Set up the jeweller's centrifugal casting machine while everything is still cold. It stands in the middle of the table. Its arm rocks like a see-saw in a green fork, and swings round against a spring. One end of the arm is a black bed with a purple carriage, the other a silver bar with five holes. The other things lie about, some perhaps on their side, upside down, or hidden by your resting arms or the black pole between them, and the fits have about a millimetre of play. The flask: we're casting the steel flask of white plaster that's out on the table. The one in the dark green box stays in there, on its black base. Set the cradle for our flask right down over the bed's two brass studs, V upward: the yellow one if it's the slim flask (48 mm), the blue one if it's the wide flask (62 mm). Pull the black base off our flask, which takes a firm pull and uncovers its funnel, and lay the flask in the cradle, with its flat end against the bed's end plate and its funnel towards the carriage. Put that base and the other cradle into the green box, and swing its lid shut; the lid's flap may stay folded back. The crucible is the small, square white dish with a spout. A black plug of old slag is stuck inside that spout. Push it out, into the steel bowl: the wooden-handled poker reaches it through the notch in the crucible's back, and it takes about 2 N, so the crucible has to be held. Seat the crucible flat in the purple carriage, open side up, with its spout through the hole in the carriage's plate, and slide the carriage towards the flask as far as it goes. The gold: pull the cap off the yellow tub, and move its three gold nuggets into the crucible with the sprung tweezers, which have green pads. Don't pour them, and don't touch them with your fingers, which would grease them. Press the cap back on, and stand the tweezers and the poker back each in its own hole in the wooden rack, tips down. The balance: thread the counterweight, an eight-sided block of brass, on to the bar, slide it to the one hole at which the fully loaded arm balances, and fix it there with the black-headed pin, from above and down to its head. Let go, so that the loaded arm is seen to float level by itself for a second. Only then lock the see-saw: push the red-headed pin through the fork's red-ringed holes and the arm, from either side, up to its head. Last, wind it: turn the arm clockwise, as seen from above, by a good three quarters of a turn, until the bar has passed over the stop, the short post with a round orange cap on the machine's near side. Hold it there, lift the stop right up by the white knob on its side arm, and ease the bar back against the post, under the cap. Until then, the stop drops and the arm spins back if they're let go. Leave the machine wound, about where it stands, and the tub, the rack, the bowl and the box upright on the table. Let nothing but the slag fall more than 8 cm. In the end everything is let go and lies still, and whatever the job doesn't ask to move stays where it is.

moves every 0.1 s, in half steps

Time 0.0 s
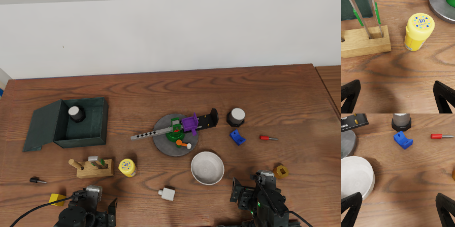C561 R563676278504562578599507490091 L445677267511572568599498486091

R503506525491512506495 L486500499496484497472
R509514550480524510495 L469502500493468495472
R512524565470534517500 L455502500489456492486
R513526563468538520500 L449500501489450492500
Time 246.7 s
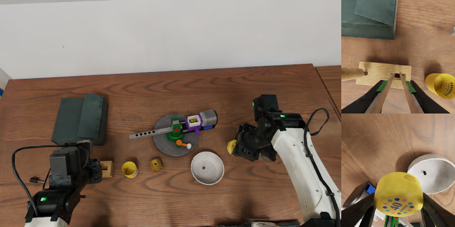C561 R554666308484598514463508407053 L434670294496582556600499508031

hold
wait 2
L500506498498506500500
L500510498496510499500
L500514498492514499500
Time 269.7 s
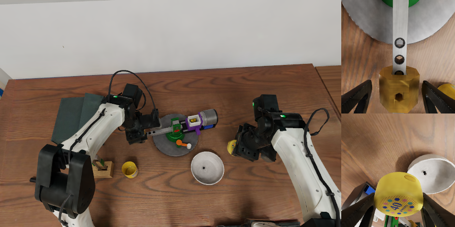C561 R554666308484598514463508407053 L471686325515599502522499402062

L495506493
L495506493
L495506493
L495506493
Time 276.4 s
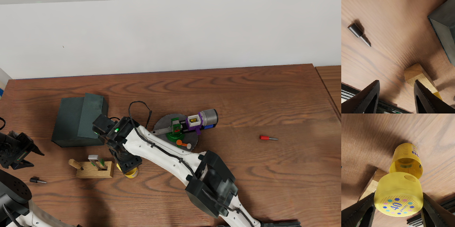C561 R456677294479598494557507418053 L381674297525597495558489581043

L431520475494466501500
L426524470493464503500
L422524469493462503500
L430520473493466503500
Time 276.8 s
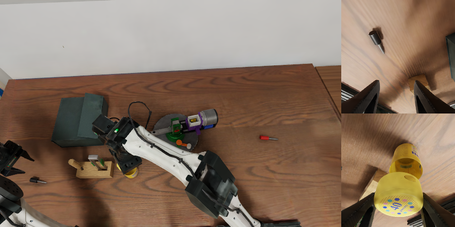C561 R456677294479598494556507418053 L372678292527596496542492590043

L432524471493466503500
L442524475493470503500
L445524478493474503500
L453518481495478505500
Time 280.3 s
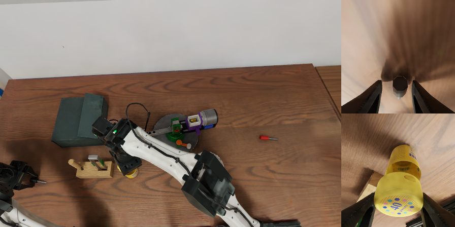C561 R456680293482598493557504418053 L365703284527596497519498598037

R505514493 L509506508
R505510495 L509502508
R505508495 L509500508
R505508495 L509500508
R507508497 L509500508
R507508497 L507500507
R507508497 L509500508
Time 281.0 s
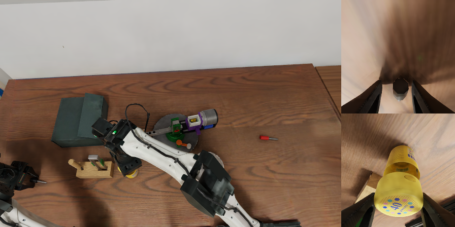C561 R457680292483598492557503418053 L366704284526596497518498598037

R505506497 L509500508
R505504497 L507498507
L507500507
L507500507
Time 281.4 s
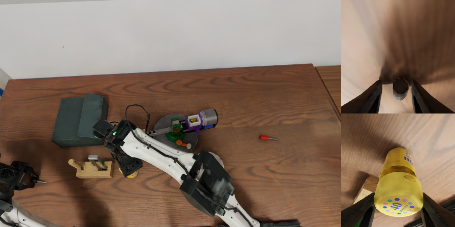C561 R458682292484598491557502418053 L366704284526596497518498598037

L507500507
L507498507
R498496502 L507498507
L507498507
R498496502 L507500507
R498496502 L507500507
R498496502 L507498507
L507500507
L507500507
R498496502 L507500507
R498496502 L507500507
L507498507
R498496502 L507498507
R498496502 L507500507
R498496502 L507500507
R497502504 L507498507
R495506503 L507496507
R497510504498500498490 L507496507
R497514504 L507496507
R497518504 L507496507502502500470
R500522502 L507496507502502500470
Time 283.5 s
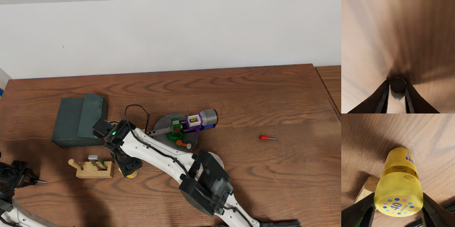C561 R457682292484598491557502418053 L366704285527596497519498598018

R502522500 L505496505500502500488
R502526500497500495490 L504496503500500500493
R502526500497500495490 L504496503500500500493
R502524500 L504496503500502500493
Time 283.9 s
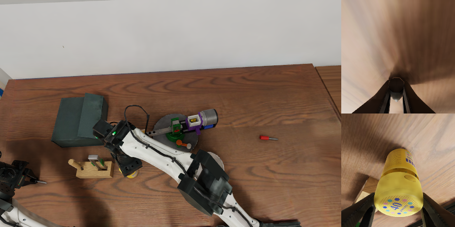C561 R457683292485598491557501418053 L366704285527596497519498598015

R502518500 L502496502
R502514500 L501496504
R502514500 L502496502
R502512500 L502496502
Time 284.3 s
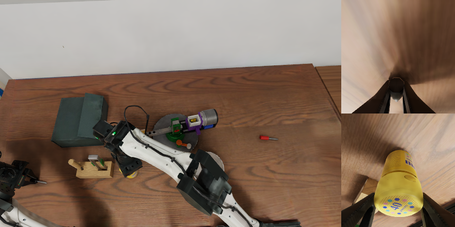C561 R457684292485598491557501418053 L366704285527596497519498598015

R502510500 L501496504
R502508500 L502496502
R502506500 L501496504
R502506500 L501496504
R502506500 L502496502
R502506500 L501496504
R502506500 L502496502
R502506500 L501496504
R502506500 L502496502
R502506500 L502496502
R502506498 L502496502
R502506498 L501496504
R502506498 L502496502
R502506498 L501496504
R502506498498500498538 L502496502
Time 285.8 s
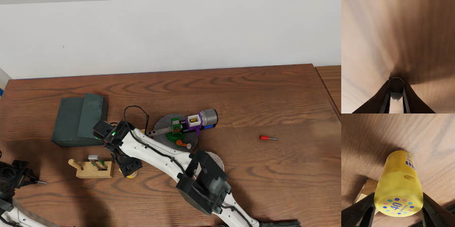C561 R457685292486598490557500418061 L366704285526596497519498598015

R502506498498500498538 L502496502
R500498500500500500522 L501496504
R498478502 L501496504
R498474502 L502496502
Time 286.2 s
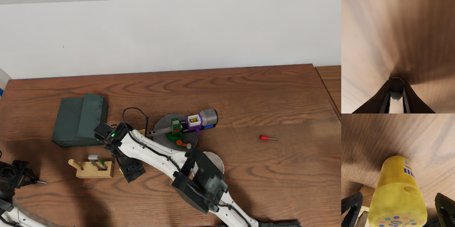C561 R457689292488599489557497418089 L366704285526596496519498598015

R498474502 L502496502
R495472503503500507500 L502496502
R495472503503500507500 L502496502
R493458503506500509500 L503466507502500502490
R493446503508500512500 L504436509
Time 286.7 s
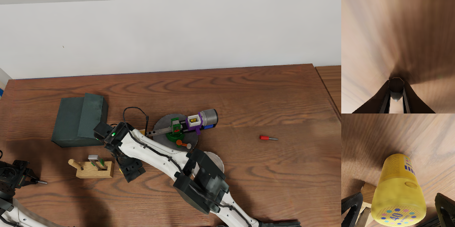C561 R457686292486599490557499418089 L368704284529596494520500598015

R495428505508500514500 L514410535508498520490
R497420504508500514500 L510388567517496540490
R505418505506500511500 L525376582519496550490
R515414507506500511500 L540386579515494550490
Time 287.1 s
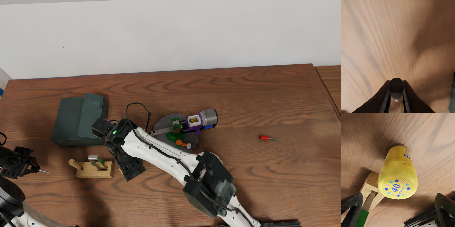C561 R458677292483598492557503418089 L374689295512599500524497597015

R537424509506498513500 L546412559512494543490
R559436509503494515500 L543430543509494536490
R577458504498492510500 L537438531510494532490
R577480500499490508460 L539440530512496533490
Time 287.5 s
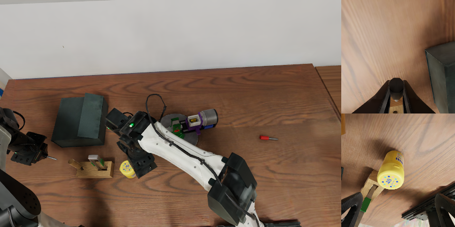C561 R467668293479597493556506417089 L382680303496600504527497596015

R576492496499488506460 L545440531514500533490
R577492492499488504467 L547440529514502533490
R577494492503490505485 L547440529514502533490
R577500492506490503493 L547440529514502533490
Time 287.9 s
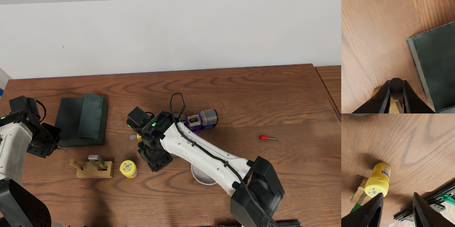C561 R482668291479597491558505419037 L395673310480597512535496594015

R577506490506492499500 L545440529514502533490
R579510490509492496500 L545440529516504534490
R581512493509494496500 L543438530516502534490
R582514495511494494500 L543438529516502534490
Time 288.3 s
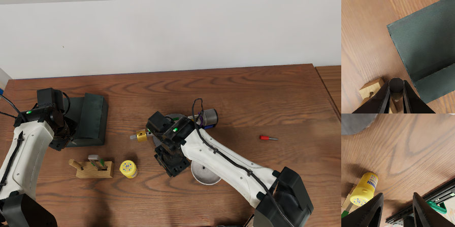C561 R495670288480598492560505420036 L406667316468593519543497590015

R584514497512496492500 L543436530518502534490
R586514496512496490500 L542432534520502534490
R586512498512496488500 L540426536522502535490
R588510498512496488500 L542424538526504533490
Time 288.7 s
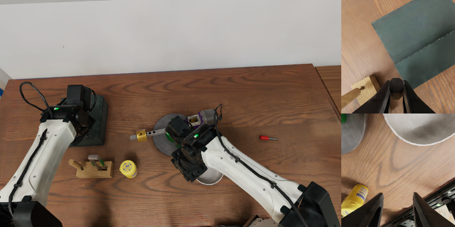C561 R509672286484599495559506420036 L418662321456586525551500586015

R590510499513498486500 L544422539528504534490
R590510497511498486500 L544424537529504532490
R591510495509500483500 L547428533531504528490
R593510493507500483500 L549434530532506526490
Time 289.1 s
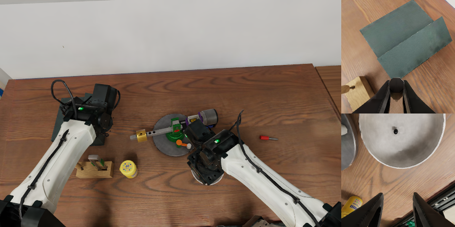C561 R522673285488599500558507419036 L429657325448577537558501581015

R594508489508500481500 L550442524530506524490
R590512488506500481500 L556454515530508524490
R585516490505500483500 L560464505530508522490
R577518490503498482500 L556472496529508522490
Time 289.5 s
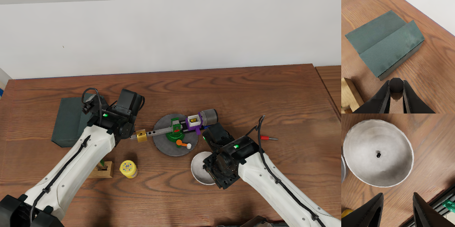C561 R535675283494600503555506416036 L443655328445566551566497575015

R554528492503496486500 L554476492529508520490
R533540496502494488500 L555476490531508518490
R523548498501496492500 L556478486532510516490
R518532501500496492500 L557482486532510516490
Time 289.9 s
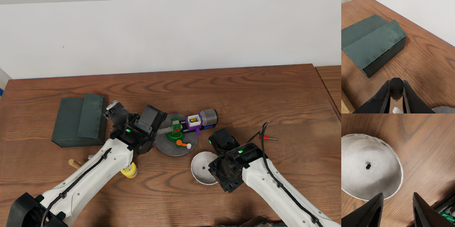C561 R540681282497600504556505417036 L456656327447555565574494567015

R514518499499498494500 L554482486530508516490
R512510502499498494500 L547482488526506513490
R512510502499498494500 L523482494520502512490
R510508502499498494500 L513496498513496508490
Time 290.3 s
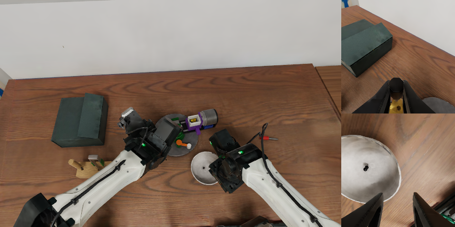C561 R540681282498600504556504417036 L466655325450545574579490560015

R510508502499498494500 L508510501506494509490
R508506501 L511518504505494507490
R506504501 L507512505503494505490
R504502501 L501504506504492503490
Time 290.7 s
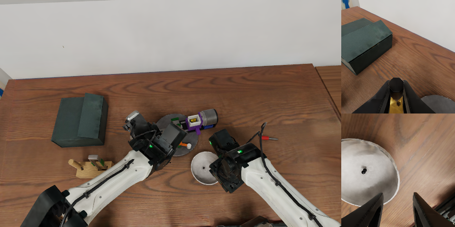C561 R541682282500600503557503418036 L467660325448544573579493561015

L499500508506492501490
L502500513506492499490
L502498513506494499490
L502498513506494499490
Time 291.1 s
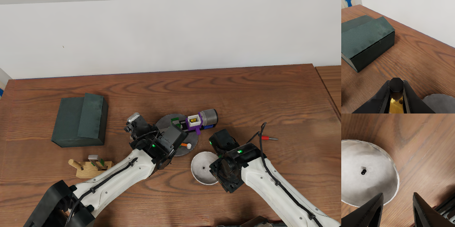C561 R541682282500600503557503418036 L467663324446544572578495562015

L502498513506494499490
L502494513506494499490
L502490513508496500490
L502484513508496500490
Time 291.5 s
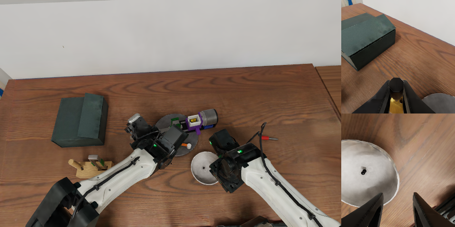C561 R541682282500600503557503418036 L467665325445545571578495563015

L502482513508496500490
L500482512506496501490
L502482513506496501490
L500484510506496501490
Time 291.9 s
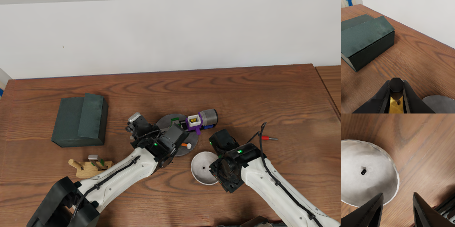C561 R541682282500600503557503418036 L468663326445544571577493563015

L499490506
L497496504
hold
hold
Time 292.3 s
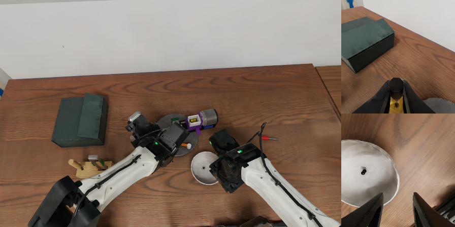C561 R541682282500600503557503418036 L468663326444542572576493564015

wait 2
R498524500
R496546499
R497542493
R500538490
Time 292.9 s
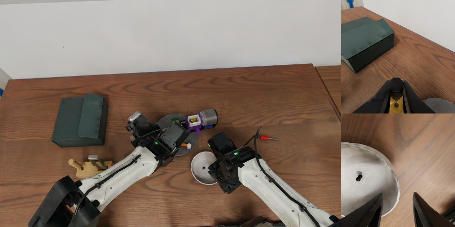C561 R541689282500600504557503418036 L468663326444542572576493564015

R497534495
R499530494
R499524494
R498520498
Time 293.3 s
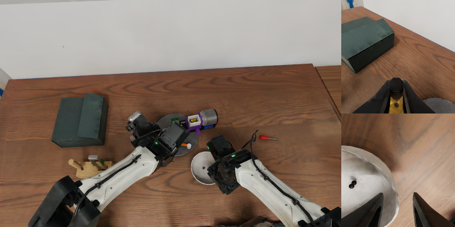C561 R541693282500600504557503418036 L468663326444542572576493564015

R498514498500500500463 L500506500
R499506496500500500463 L502512500
R497500495500500500487 L502516500
R499502494498500500490 L502520500498498500490
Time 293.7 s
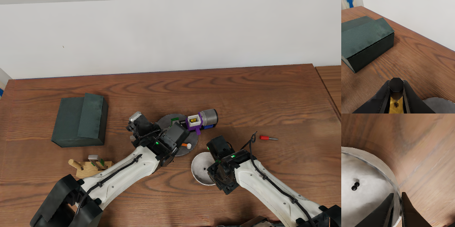C561 R541694282500600504557504418010 L468664326444542571576493564015

R499502494498500500490 L500522500
R499502494498500500490 L500522500
R499502494 L500512500
R499502494 L500506498
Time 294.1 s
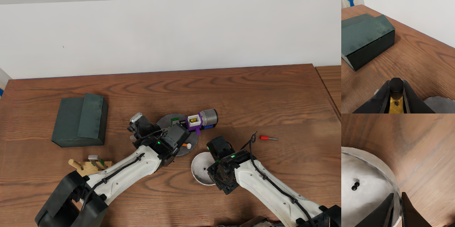C561 R541694282500600504557504418010 L468666326443543570576494565015

R499502494 L500506498
R499502494 L500506498
R499502494 L498506498
R499502494 L498506498
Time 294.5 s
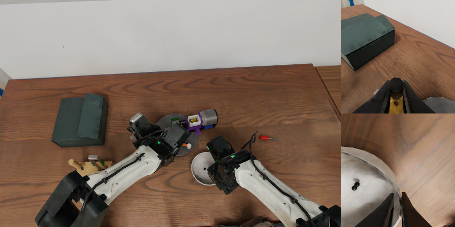C561 R541694282500600504557504418010 L468666327443543571576493565015

R499502494 L498506498
R499502494 L498506498
R499502494 L496506497
R499502494 L496506497
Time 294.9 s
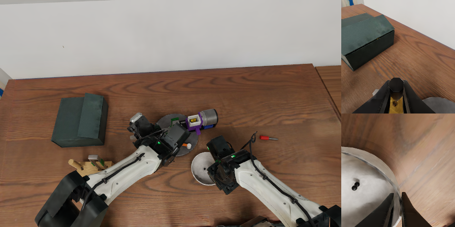C561 R541694282500600504557504418010 L468666327444542571576492565015

R499502494 L497506495
R499502494 L499504496
R499502494
R499502494
R499504494
R506502489 L500506500
R515500485 L500508498
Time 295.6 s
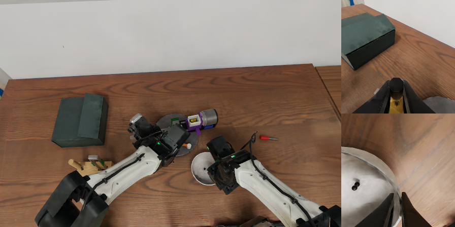C561 R541694282499600505557504418010 L468667326443543570576493565015

R521500477 L502512498
R525500474 L504512501
R526500470 L504514501500498500490
R526500468494498497491 L504514501
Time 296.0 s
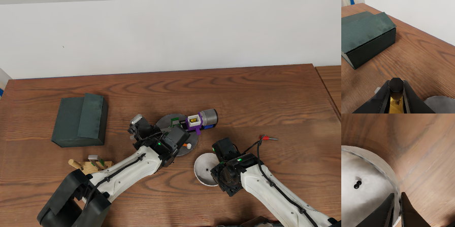C561 R544693281498600507556507417009 L468669326443543570575494565015

R529500467494498497491 L506514501
R529502467494498497492 L506512501
R522502471494498497492 L506512501
R512502478493498497492 L508512501500500500490
